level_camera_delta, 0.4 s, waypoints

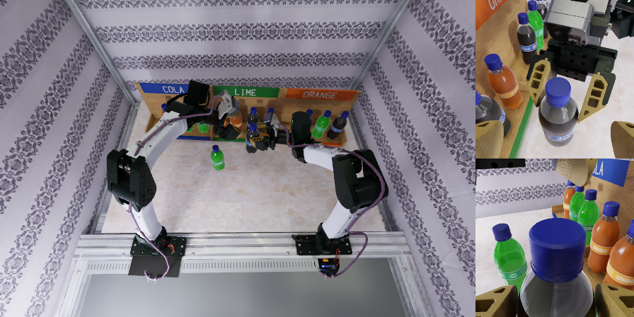R 54 668 488, -96 16 24, 25 3 97, 54. L -1 601 487, 89 44 9, 11 -2 -99, 76. Camera 848, -1 87 49, 100 1 0

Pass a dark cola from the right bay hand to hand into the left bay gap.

R500497501502500501459 L537511505499496500499
